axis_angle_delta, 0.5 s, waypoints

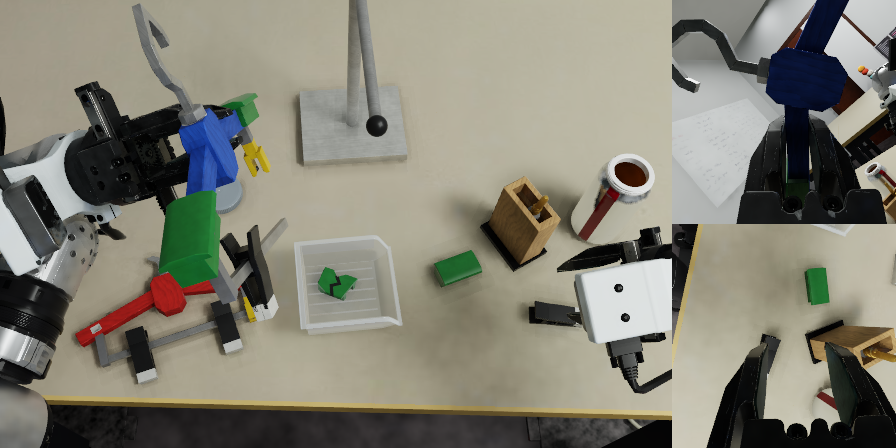R 291 -210 117, 23 55 -80, 90 21 40, 37. L 315 70 323, -4 -87 49, -68 -34 -65, 14. Camera 68 -2 670, 46 0 -89, 0 -100 0

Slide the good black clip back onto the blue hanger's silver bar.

right position: 1.4 -4.9 -5.5; rotation: -0.17 0.76 -0.63 26.8; gripper: 3.8
left position: 0.0 0.0 0.0; rotation: -0.23 0.97 -0.04 0.1; gripper: 0.0
